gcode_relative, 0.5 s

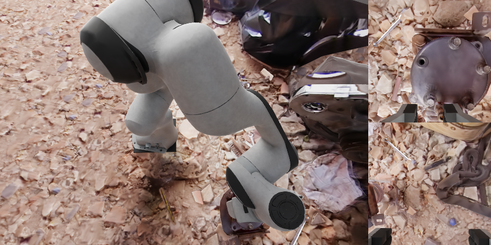R 333 -309 349, 2 -1 -100, 1 -100 1, 78. L 332 -8 243, 15 8 -99, -98 -15 -16, 26. Camera 91 -18 927, 1 41 -91, 100 -3 0

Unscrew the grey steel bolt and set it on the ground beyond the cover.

T2 G91 G1 X2.2 Y-0.2 Z-17.2 A0.0 B0.1 C0.6 S25.5
